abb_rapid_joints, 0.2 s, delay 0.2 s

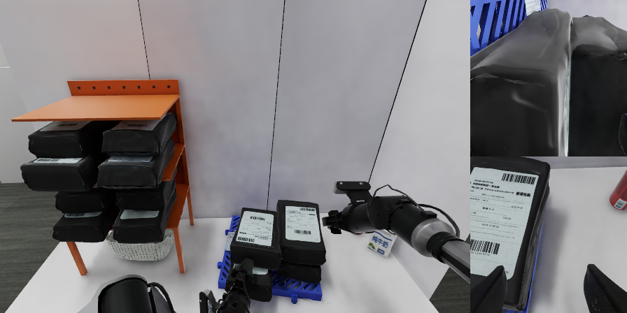R joints 0 80 -61 -2 32 1, 391 -313 236, 68 -1 -74, -1 -100 0, 55. L joints -60 129 -56 -46 -67 -74, 342 -59 90, 92 -35 -16, 15 -6 99, 99. Camera -90 -22 683, 89 -2 -45, -3 -100 -1
T_ROB_R: MoveAbsJ [-0.1,79.6,-61.2,-1.7,32.4,0.9], vmax, fine, tool0;
T_ROB_R: g_MoveTo 55.4;
T_ROB_L: MoveAbsJ [-59.9,129.2,-55.7,-46.5,-67.3,-73.9], vmax, fine, tool0;
T_ROB_L: g_MoveTo 99.2;

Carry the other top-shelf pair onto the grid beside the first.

T_ROB_R: g_MoveTo 54.9;
T_ROB_L: MoveAbsJ [-61.5,129.5,-53.9,-49.2,-64.9,-73.7], vmax, fine, tool0;
T_ROB_L: g_MoveTo 99.7;
